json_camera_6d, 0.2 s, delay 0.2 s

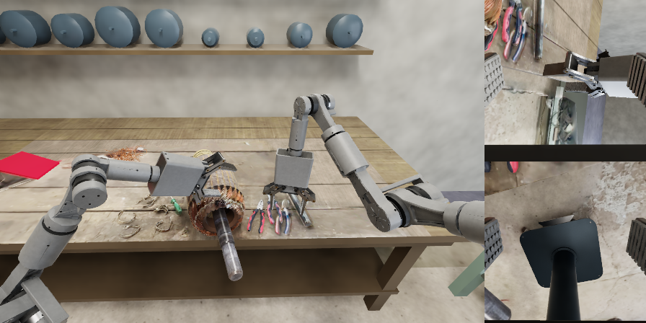R 136 150 712, -2 87 49, 97 13 -19, 81. L -42 53 631, 73 13 67, 49 -79 -37, 81. Base. Camera 698, 0 -82 -57
{"right": {"position": [0.136, 0.150, 0.712], "rotation": [0.231, -0.473, 0.850, 0.973, 0.132, -0.191], "gripper": 0.081}, "left": {"position": [-0.042, 0.053, 0.631], "rotation": [-0.483, -0.601, 0.637, 0.490, -0.789, -0.372], "gripper": 0.081}, "base": [0.000, 0.000, 0.000]}

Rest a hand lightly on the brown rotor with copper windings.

{"right": {"position": [0.136, 0.150, 0.712], "rotation": [0.230, -0.474, 0.850, 0.973, 0.132, -0.189], "gripper": 0.081}, "left": {"position": [-0.042, 0.053, 0.631], "rotation": [-0.483, -0.602, 0.636, 0.489, -0.788, -0.374], "gripper": 0.081}, "base": [0.019, 0.006, 0.000]}
